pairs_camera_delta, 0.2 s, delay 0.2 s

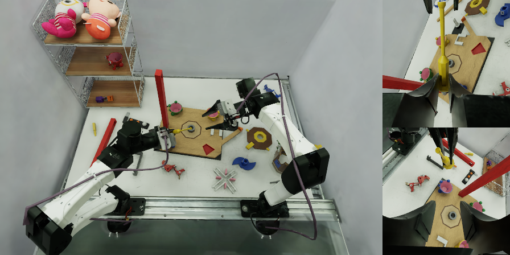R 61 -24 809, -95 29 13, -28 -96 10, 44. L -73 20 817, 84 -27 48, 28 96 5, 16. Camera 953, 3 -51 -86

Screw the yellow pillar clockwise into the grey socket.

R: position x=-52 y=+5 z=-23 rotation rx=+7.7 ry=-16.0 rz=-2.9 grip=+1 | L: position x=+2 y=-17 z=-18 rotation rx=+5.4 ry=+5.8 rz=-2.2 grip=-15
